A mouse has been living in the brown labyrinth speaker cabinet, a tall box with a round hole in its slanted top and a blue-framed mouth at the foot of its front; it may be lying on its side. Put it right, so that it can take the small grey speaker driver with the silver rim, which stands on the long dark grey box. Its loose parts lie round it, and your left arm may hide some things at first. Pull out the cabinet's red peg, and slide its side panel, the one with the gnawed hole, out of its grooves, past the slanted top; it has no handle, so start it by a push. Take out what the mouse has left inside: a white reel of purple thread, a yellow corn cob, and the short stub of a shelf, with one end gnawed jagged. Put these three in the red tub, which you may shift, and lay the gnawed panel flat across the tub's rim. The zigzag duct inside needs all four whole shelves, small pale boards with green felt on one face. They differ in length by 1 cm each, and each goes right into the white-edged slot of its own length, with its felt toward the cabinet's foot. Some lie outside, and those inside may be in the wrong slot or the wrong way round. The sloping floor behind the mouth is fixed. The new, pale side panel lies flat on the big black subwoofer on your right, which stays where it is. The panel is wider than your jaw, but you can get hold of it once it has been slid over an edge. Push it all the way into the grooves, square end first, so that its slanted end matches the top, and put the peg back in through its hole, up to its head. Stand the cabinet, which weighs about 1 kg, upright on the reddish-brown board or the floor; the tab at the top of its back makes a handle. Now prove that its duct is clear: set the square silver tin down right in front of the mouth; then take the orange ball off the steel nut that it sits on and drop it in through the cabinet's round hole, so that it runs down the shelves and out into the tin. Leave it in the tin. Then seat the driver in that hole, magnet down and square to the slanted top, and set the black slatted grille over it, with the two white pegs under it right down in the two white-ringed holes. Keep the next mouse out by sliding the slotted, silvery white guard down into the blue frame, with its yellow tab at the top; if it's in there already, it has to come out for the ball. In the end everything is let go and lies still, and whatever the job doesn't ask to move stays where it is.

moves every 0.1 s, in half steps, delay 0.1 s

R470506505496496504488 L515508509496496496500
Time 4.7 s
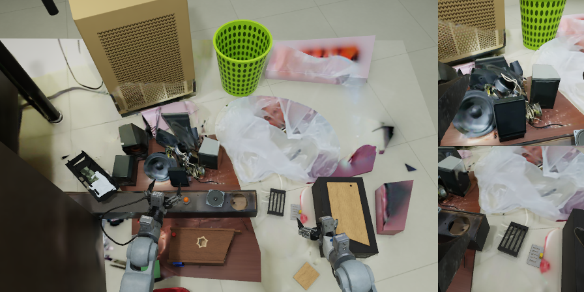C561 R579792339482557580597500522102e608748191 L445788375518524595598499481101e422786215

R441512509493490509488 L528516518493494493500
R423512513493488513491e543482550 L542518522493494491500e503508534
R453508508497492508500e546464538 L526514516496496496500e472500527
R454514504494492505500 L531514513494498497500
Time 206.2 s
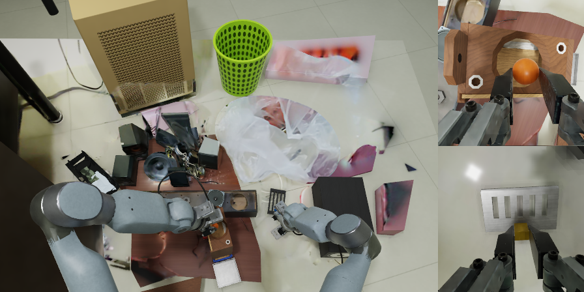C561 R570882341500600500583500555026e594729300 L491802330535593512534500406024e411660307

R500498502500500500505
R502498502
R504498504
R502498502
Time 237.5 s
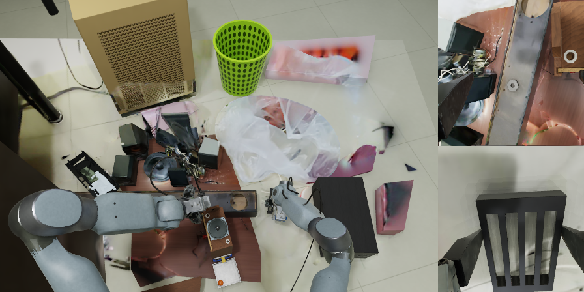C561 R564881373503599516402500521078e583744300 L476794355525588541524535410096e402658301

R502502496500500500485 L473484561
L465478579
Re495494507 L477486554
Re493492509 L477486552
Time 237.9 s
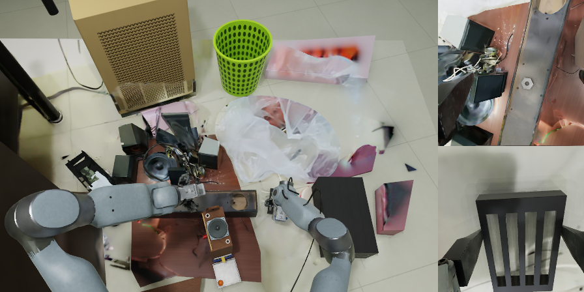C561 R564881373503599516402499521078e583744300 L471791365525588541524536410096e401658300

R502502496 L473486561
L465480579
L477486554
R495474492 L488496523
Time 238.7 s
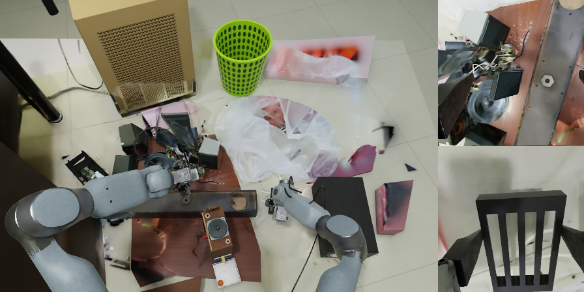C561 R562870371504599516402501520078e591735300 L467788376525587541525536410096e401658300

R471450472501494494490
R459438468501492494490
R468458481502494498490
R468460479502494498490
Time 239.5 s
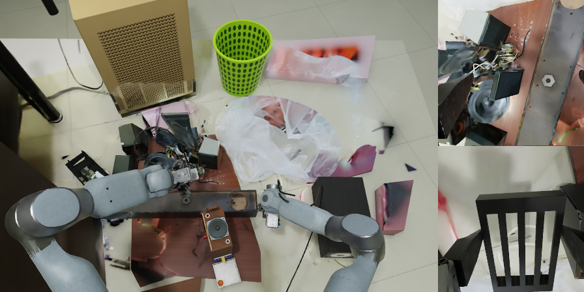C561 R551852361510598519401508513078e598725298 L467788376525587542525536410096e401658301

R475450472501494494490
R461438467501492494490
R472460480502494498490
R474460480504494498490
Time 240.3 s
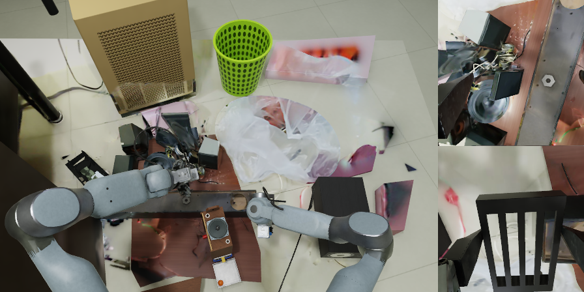C561 R542835349517596522401516506078e601718299 L467788376525587542525536410096e401658301

R471454468506492501490
R462446459506490503490
R472462474506492503490
R473464472509492505490
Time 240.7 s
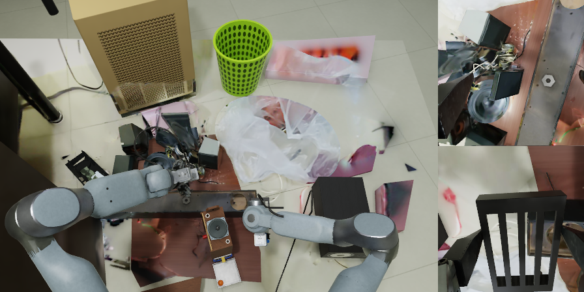C561 R536827342514595527401514501078e603715297 L467788376525587542524536410096e401658301

R473458462509490507490
R464452451509486511490
R475466470507490507490
R475470466507492507490
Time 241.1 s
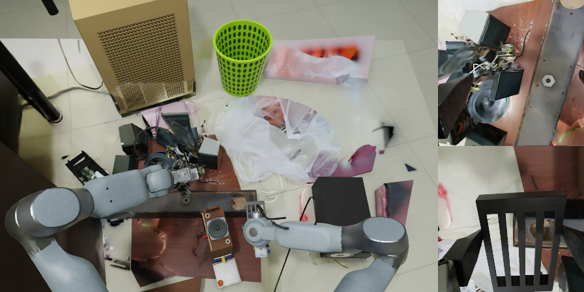C561 R531819335507594533401509495078e607713294 L467788376525587542524536410096e401658301

R470462460511490509490
R465456447509488511490
R477470462505492508490e509482493
R467474473507492505490e497484506
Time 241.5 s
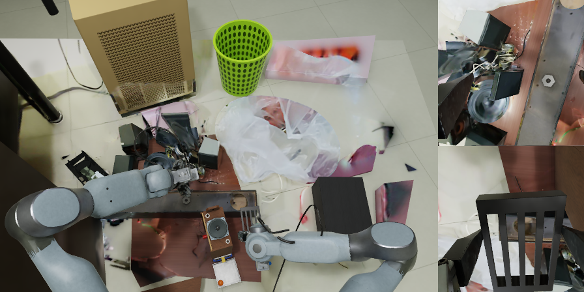C561 R526813327499593538401503490078e610712291 L467788376525587542524536410096e401658301

R453470472511488507490
R438464461511484509490
R461478471507490505490
R454488484504492504490
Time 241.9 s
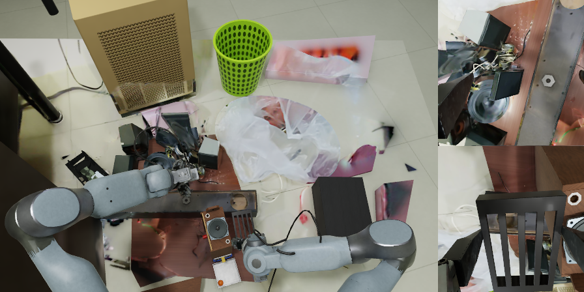C561 R517807322492590543402499483078e607711294 L467788376525587542524536410096e401658301

R439492493504492502490
R421490493504490502490e427500563
R450492498504494500490e446488545
R461498508504496500490
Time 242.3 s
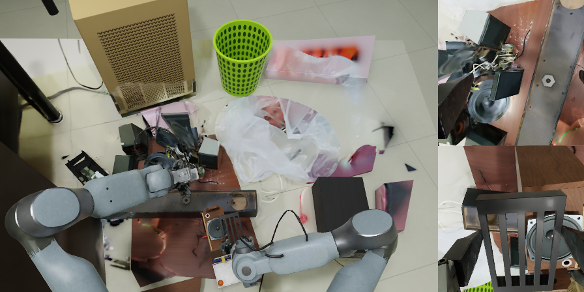C561 R505805320489589545403499477078e598712302 L467788376525587542524536410096e401658301

R459504510504496500490
R454504506
R462502505502496502490e454486528
R468502505e458476526
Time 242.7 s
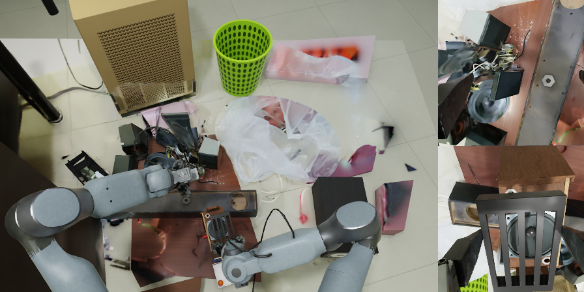C561 R497806320487588546403499475078e590711307 L467788376525587542524536410096e401658301

R487500509
R495506509
R499512508
R497514508e481486512
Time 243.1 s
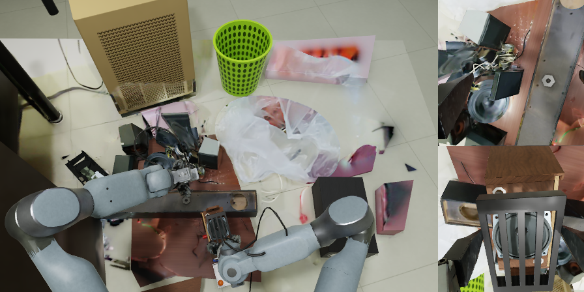C561 R495807321487588546403499474078e586708310 L467788376525587542524536410096e401658301

R497516506e477482512
R499512510
R499514510
R499510506
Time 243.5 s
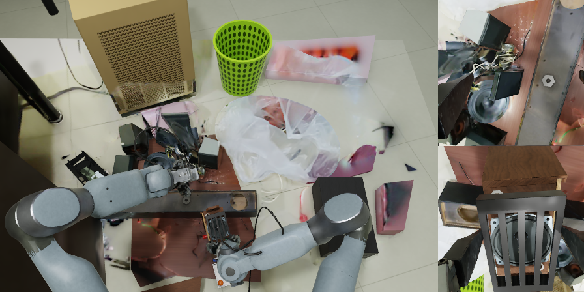C561 R495810322487588546403499474078e583707311 L467788376525587542524536410096e401658301

R498504504e488492505
Re490490505
R499498506
hold
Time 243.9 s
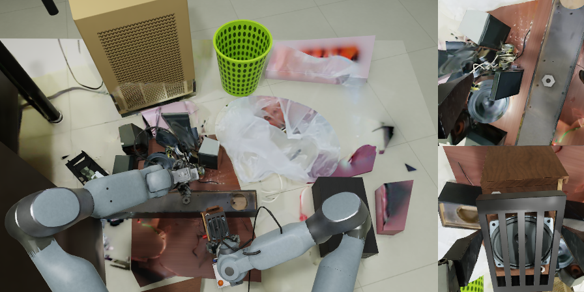C561 R495811322487588546403499474078e582706312 L467788376525587542524536410096e401658301

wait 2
R497502506504500500490
R493504511506498499490
R495510507
R498512504
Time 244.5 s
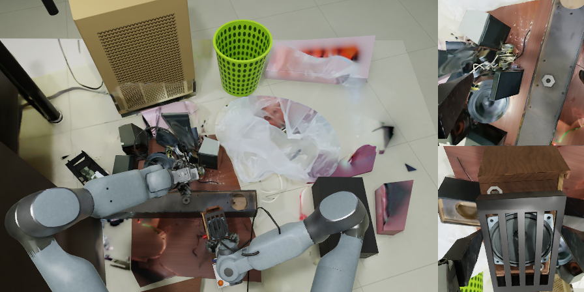C561 R494811324487586548404500474078e581706312 L467788376525587542524536410096e401658301

R498512502e486494505
R498512504e487494507
R501510506
R499510506
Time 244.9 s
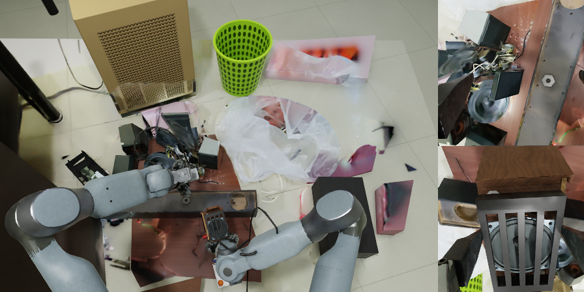C561 R494814324487587548404500474078e579706313 L467788376525587542524536410096e401658301

R499512506
R499512506
R498508504
R500500500
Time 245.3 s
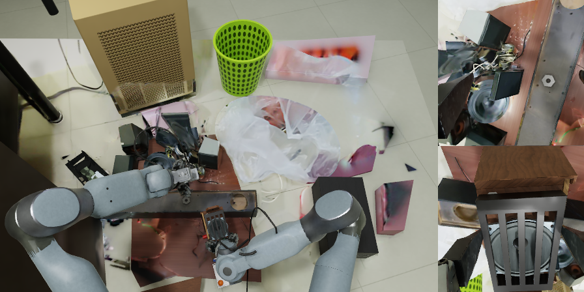C561 R494814325487586548404500473078e579706313 L467788376525587542524536410096e401658301

hold
R500500500
hold
R500500500500500500518
R500500500500500500518
R500500500500500500515
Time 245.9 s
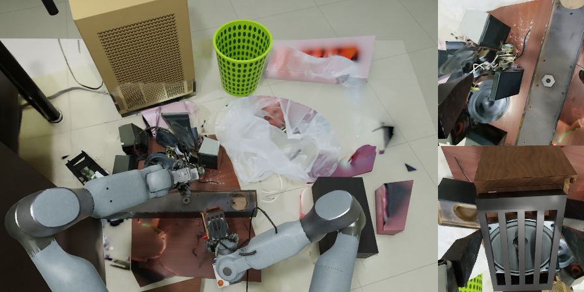C561 R494814325487587548404500474090e579706313 L467788376525587542524536410096e401658301

R500500500500500500505
hold
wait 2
R505468484
R509438465
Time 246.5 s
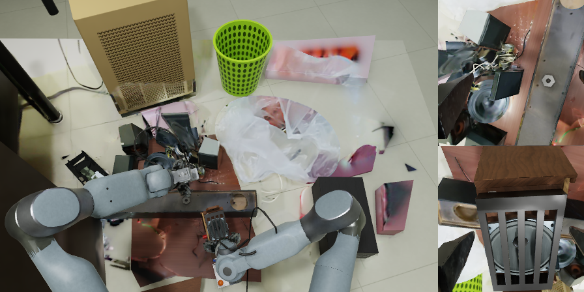C561 R495813324488587548403501474094e580705313 L467788376525587542524536410096e401658301

R506420457
R506420455
R504450474e500458498
R499480490e494472501
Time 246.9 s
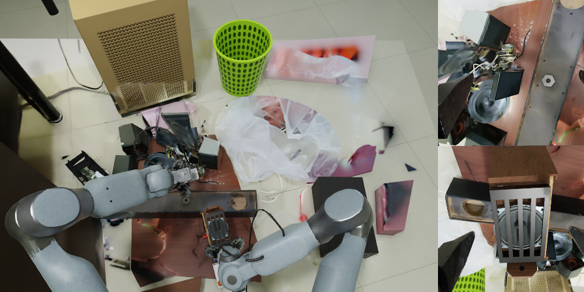C561 R496799316487587548403500474094e582699312 L467788376525587542524536410096e401658301

hold
hold
hold
hold
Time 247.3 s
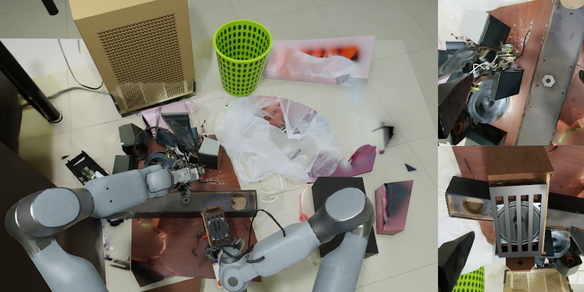C561 R496799317487586548404500474094e581696312 L467788376525587542524536410096e401658301

hold
hold
hold
hold
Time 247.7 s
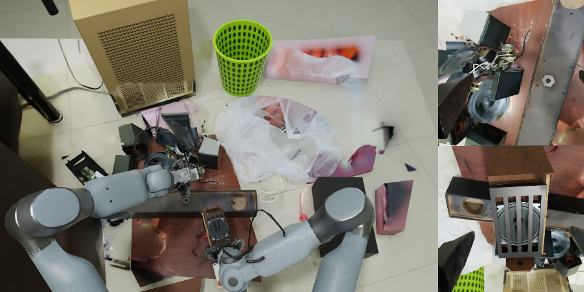C561 R496799316487587548404500474094e581696312 L467788376525587542524536410096e401658301

hold
hold
hold
hold
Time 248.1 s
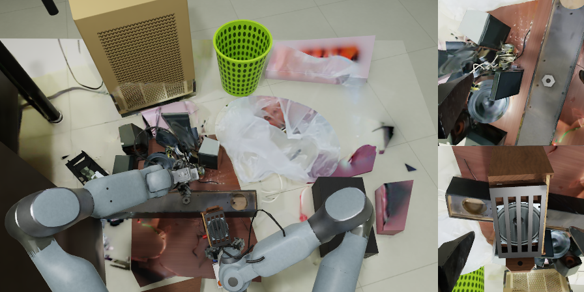C561 R496799316487587548404500474094e581696312 L467788376525587542524536410096e401658301

hold
hold
hold
hold
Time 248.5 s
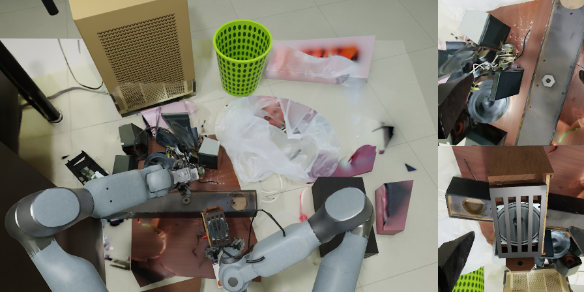C561 R496799316487587548404500474094e581696312 L467788376525587542524536410096e401658301

done
